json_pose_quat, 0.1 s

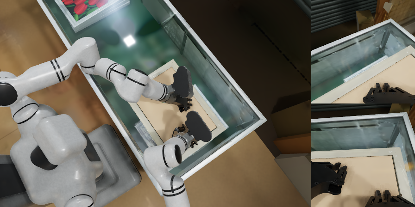R 414 -167 35, 42 4 -91, 1 -100 -4, 15. L 478 -65 33, 49 -28 -83, -48 -88 1, 15. Camera 254 -167 919, 12 19 -97, 83 -55 0
{"right": {"position": [0.414, -0.167, 0.035], "rotation": [0.020, -0.976, -0.001, -0.215], "gripper": 0.015}, "left": {"position": [0.478, -0.065, 0.033], "rotation": [0.078, 0.927, -0.235, 0.284], "gripper": 0.015}}

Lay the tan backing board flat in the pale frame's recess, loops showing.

{"right": {"position": [0.432, -0.153, 0.038], "rotation": [0.022, -0.975, -0.001, -0.221], "gripper": 0.000}, "left": {"position": [0.499, -0.049, 0.035], "rotation": [0.076, 0.925, -0.235, 0.289], "gripper": 0.000}}
